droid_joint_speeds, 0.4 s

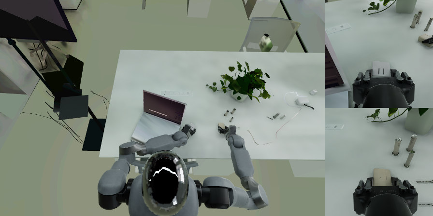R joints -65 42 19 81 47 -32 -1, 559 -476 18, 72 0 -69, 0 -100 0, 49. L joints 25 -87 48 -69 -67 26 -37, 549 -233 19, 62 -42 -67, -56 -83 0, 50. Camera -95 12 1377, 52 0 -86, 2 -100 1

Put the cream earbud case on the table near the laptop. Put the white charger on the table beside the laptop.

[0.00, -0.01, -0.01, 0.01, 0.01, 0.01, 0.02, 0.31, -0.01, 0.00, 0.00, 0.00, -0.01, 0.00, 0.01, 0.30]
